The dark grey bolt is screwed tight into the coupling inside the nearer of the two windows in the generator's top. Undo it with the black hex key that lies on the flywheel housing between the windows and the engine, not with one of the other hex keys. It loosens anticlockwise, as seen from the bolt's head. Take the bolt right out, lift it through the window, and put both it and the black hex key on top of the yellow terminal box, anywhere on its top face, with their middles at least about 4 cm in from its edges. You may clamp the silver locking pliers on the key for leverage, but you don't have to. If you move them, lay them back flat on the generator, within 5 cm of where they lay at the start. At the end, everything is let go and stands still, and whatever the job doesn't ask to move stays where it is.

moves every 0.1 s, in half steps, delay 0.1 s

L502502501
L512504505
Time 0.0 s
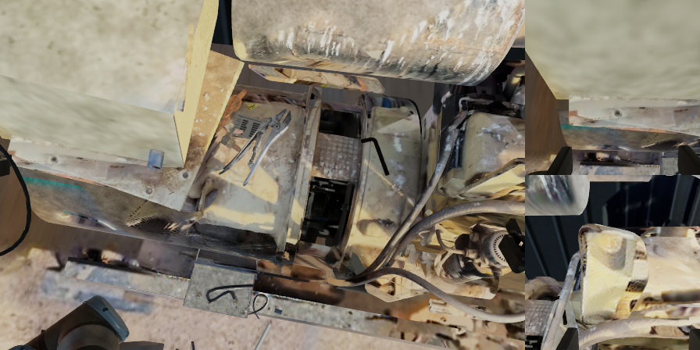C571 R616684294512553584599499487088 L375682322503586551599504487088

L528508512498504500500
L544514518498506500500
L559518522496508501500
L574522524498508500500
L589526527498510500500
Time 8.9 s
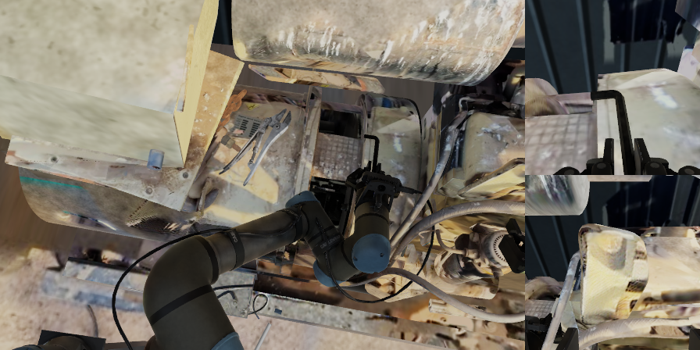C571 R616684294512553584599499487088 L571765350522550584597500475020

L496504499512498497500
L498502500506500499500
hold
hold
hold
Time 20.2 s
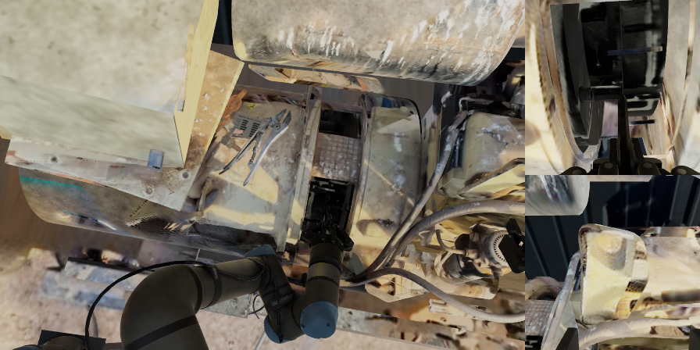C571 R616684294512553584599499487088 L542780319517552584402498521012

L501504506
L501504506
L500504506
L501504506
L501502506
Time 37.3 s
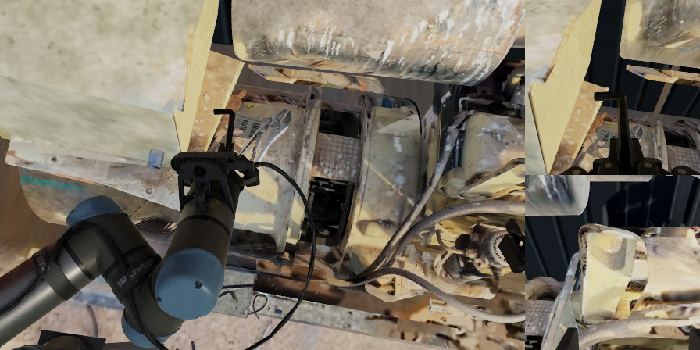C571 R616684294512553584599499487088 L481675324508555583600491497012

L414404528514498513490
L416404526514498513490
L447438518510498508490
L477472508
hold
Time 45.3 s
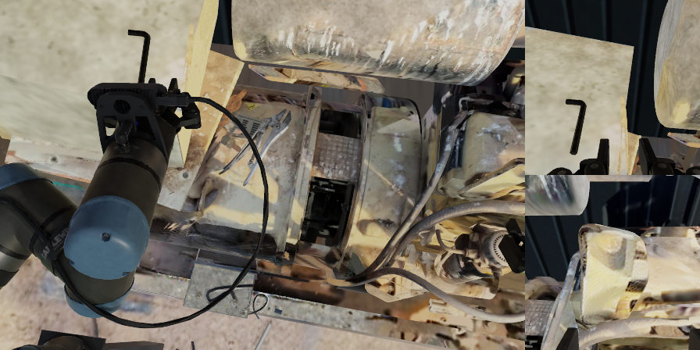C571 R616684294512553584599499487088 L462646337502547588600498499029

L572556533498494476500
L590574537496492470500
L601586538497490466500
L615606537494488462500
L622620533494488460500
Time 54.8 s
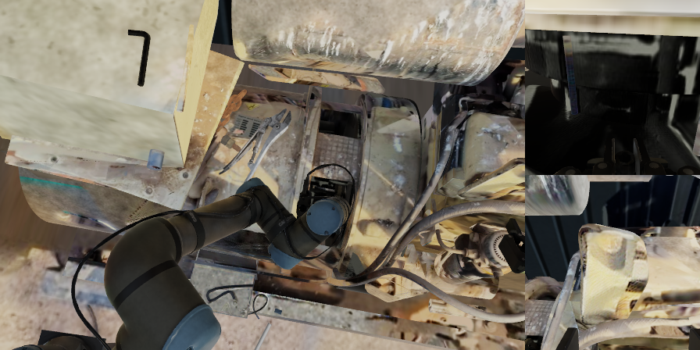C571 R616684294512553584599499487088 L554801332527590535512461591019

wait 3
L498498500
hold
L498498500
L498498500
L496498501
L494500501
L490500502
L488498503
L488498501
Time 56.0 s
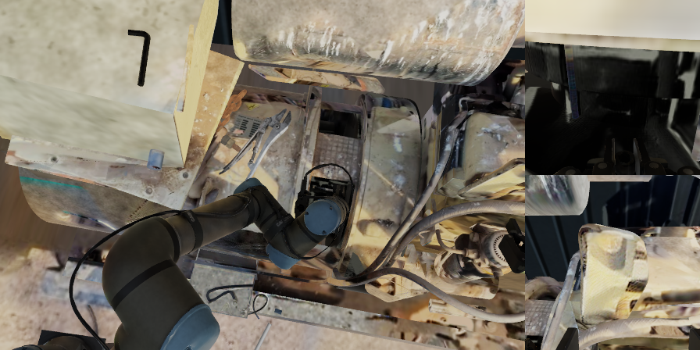C571 R616684294512553584599499487088 L553801332527590535512461591019

L492498502
L492500502
L492500502
L490500502
L493498504
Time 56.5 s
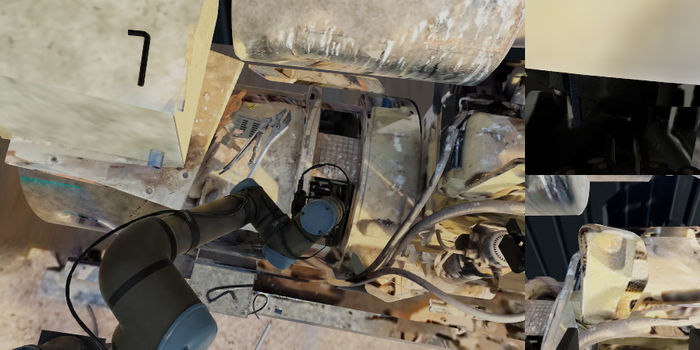C571 R616684294512553584599499487088 L551801332527590534512461591019

L493498504
L495498503
L494500501
L494500501
L494498501
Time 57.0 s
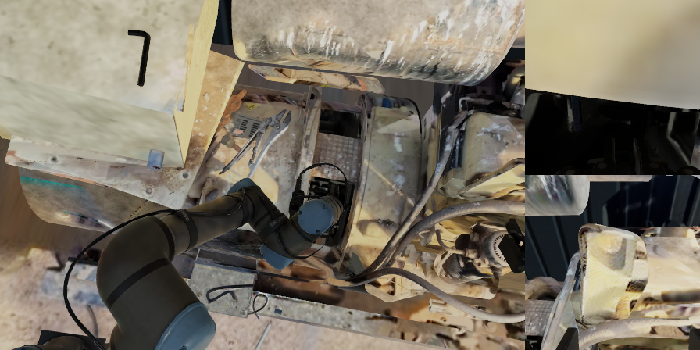C571 R616684294512553584599499487088 L549801333527590534512461591019

L495498503
L495498503
L493500504
L494500501
L495500503
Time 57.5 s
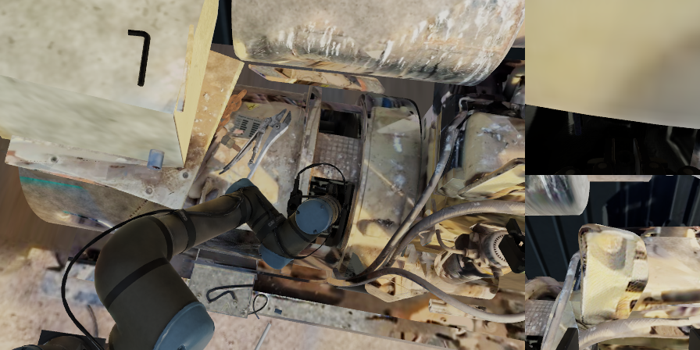C571 R616684294512553584599499487088 L548801333527590534512461591019

L495498503
L497498503
hold
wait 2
L495486497
L491472490
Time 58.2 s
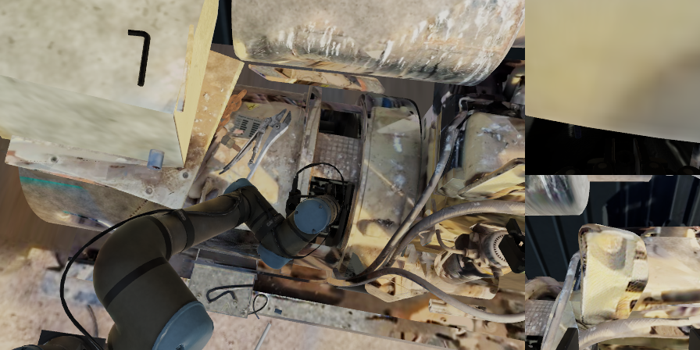C571 R616684294512553584599499487088 L548801333527590534512461591019

L483448482
L477436475
L469412469
L462400464
L456390464
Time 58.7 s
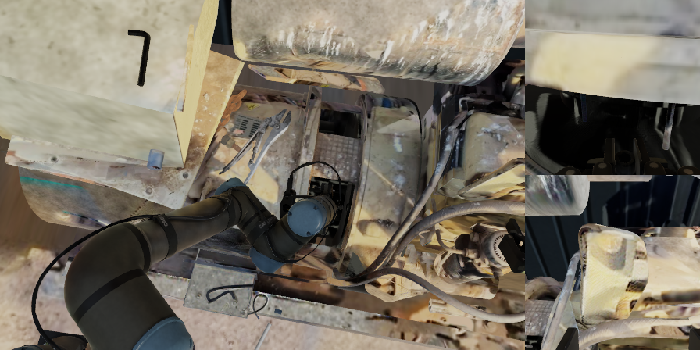C571 R616684294512553584599499487088 L543786328527590535512461591019

L454392464
L450392467499500504490
L447392472498498507490
L444392475496498509490
L442394476496498507490
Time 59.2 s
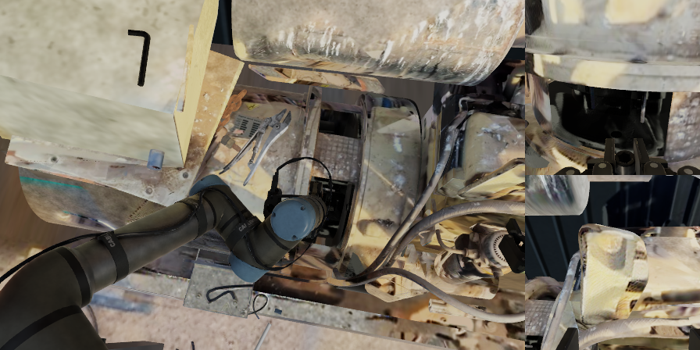C571 R616684294512553584599499487088 L532761321524591534512462592019

L441394478496498507490
L439394478496498507490
L438394485496498509490
L439392489498498509490
L439394495498496507490
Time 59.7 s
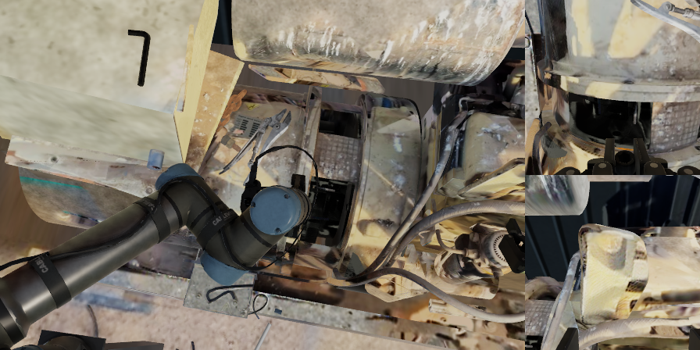C571 R616684294512553584599499487088 L518737316518593531513467593019

L437394497496496507490
L435394502496498507490
L435392504496498509490
L434394509498498507490
L435394512496498509490
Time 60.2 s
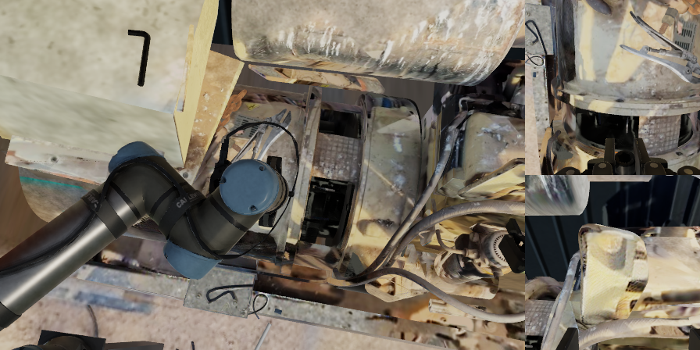C571 R616684294512553584599499487088 L503712316512595528513470595019

L436396514496498507490
L438396516496498507490
L435396519498498507490
L435396519496498509490
L435396521496498509490
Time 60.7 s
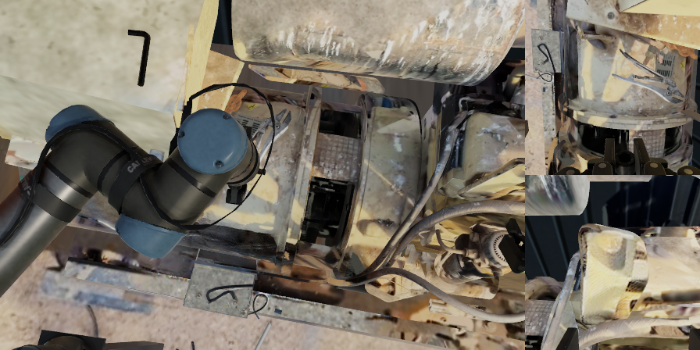C571 R616684294512553584599499487088 L489688319505596526513474596019

L436398523496498509490
L436402525496498507490
L434402525496498507490
L435400527496498507490
L437400528496498509490
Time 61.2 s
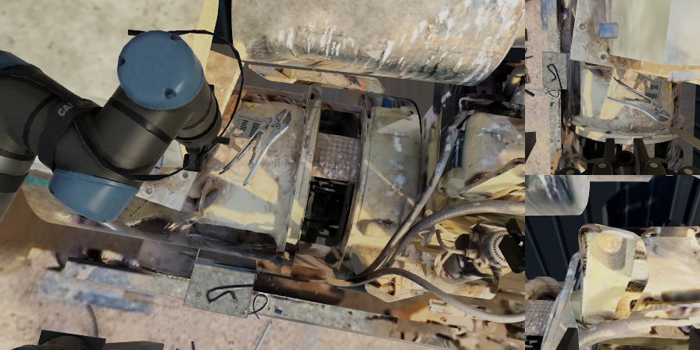C571 R616684294512553584599499487088 L474664324499597523513477597019

L460438521498498507490
L484478510
L500506500
hold
hold
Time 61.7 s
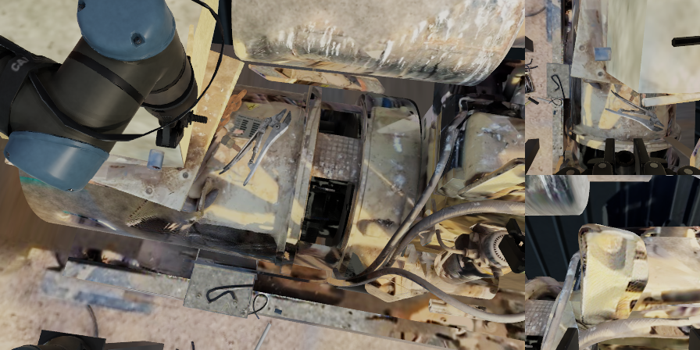C571 R616684294512553584599499487088 L467654327495598522513479597019

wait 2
L486504526
L442514589
L378528667
L316540716498498499490
L366530648
L350528633
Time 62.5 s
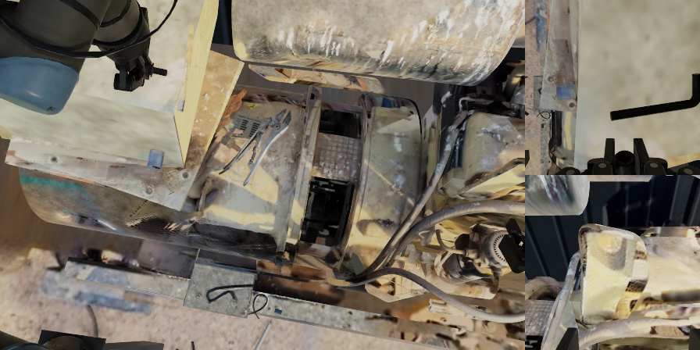C571 R616684294512553584599499487088 L445659355495598521513480597019

L344526618
L332528619
L421512553
L481504513
hold
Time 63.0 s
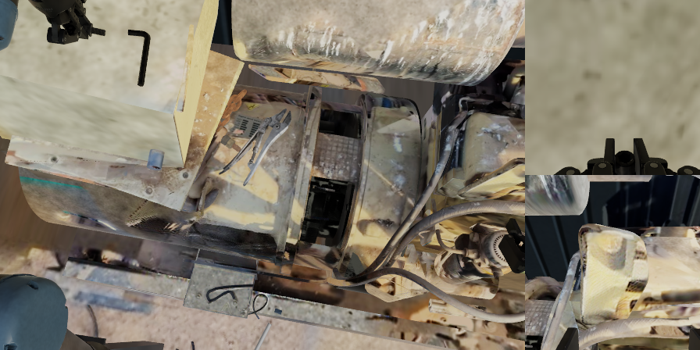C571 R616684294512553584599499487088 L418664376496598520512480597019

hold
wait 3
L500504500
L500504500
L500506500
L500504500
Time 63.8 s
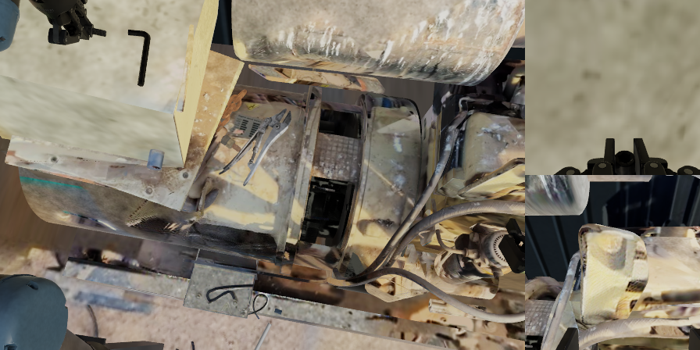C571 R616684294512553584599499487088 L418665376496598520512480597019

L500506500
hold
hold
L500502498
L500504498
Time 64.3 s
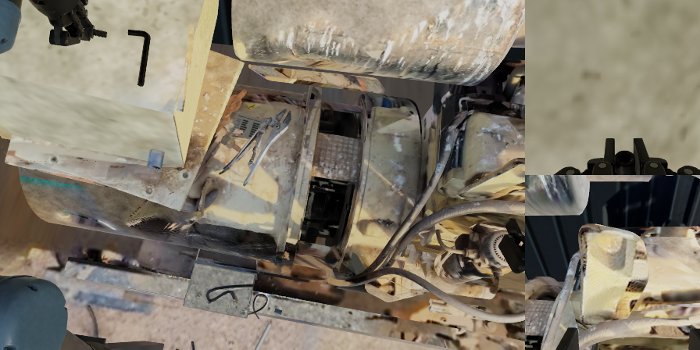C571 R616684294512553584599499487088 L418666376496598520512480597019

L500506498
L500506500
L500504500
L500504500
L500504500
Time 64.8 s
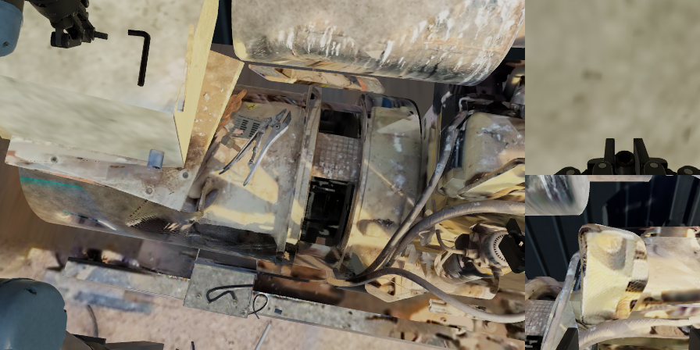C571 R616684294512553584599499487088 L418667376496598520512480597019

L500506500
L500506500
L500506498
L500500500
hold
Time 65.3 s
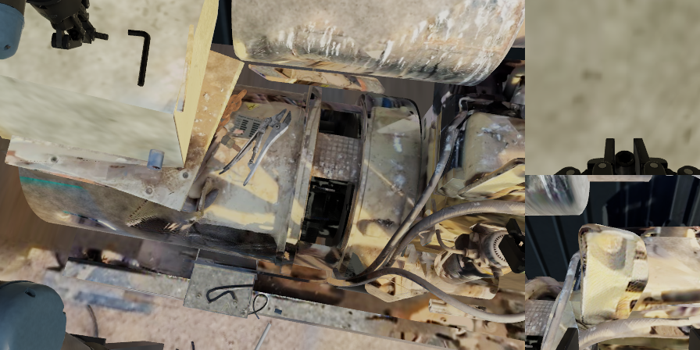C571 R616684294512553584599499487088 L418667376496598521512480597019

L500498502
hold
hold
hold
L500502500500500500523
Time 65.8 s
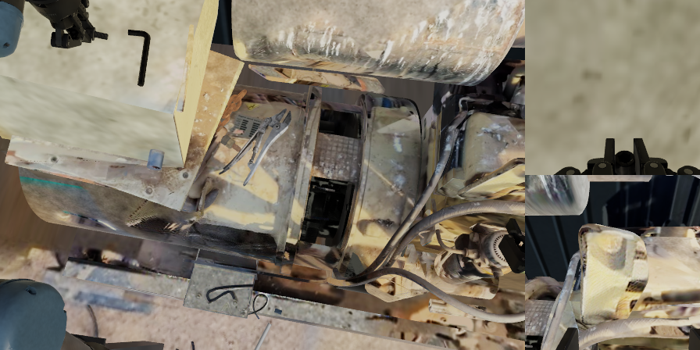C571 R616684294512553584599499487088 L418667376496598521512480597019

L500502500502500500523
L500500500502500500523
L500498500500500500514
hold
hold
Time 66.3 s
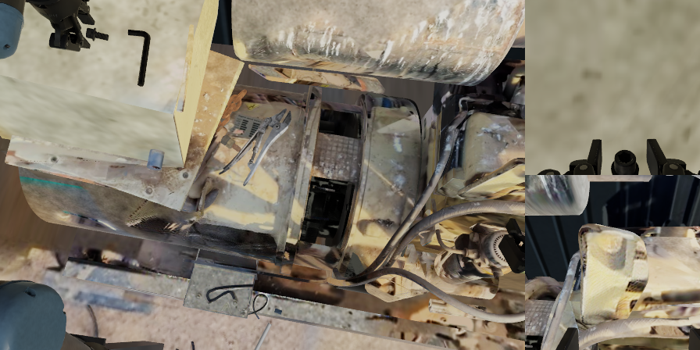C571 R616684294512553584599499487088 L418667376496598521512480597042

hold
hold
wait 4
L499484496
L499468494
L509452479
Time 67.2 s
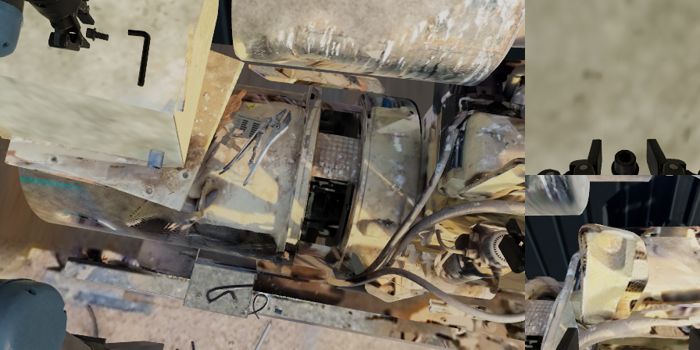C571 R616684294512553584599499487088 L418666376496598521512480597042

L520452466
L529450453
L529446451
L519466468
L507484488
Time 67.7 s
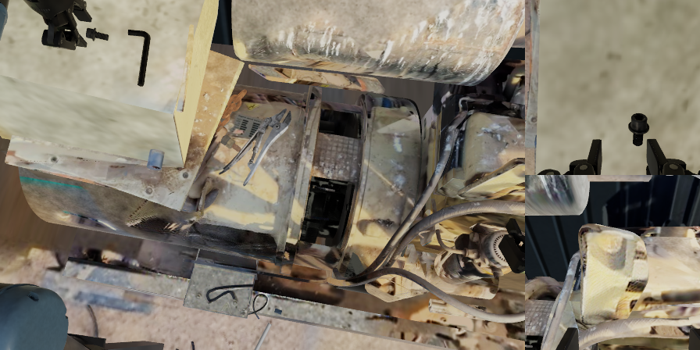C571 R616684294512553584599499487088 L422654368496598521512480597042

hold
hold
hold
hold
hold
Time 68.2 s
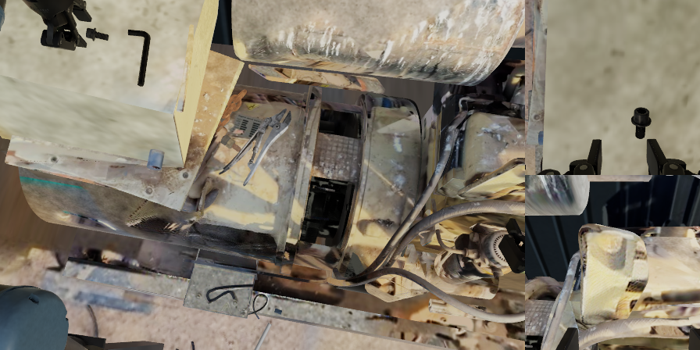C571 R616684294512553584599499487088 L423653367496598521512480597042

hold
hold
hold
hold
hold
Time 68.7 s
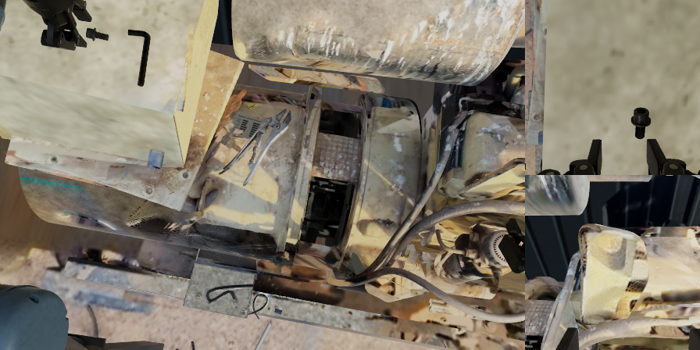C571 R616684294512553584599499487088 L423653367496598521513480597042

hold
hold
hold
hold
hold
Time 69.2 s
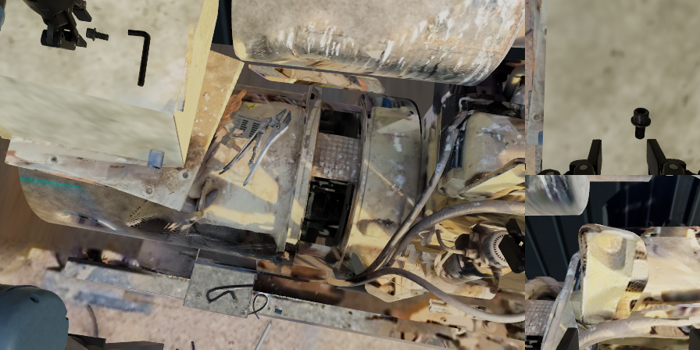C571 R616684294512553584599499487088 L423653367496598521512480597042

done
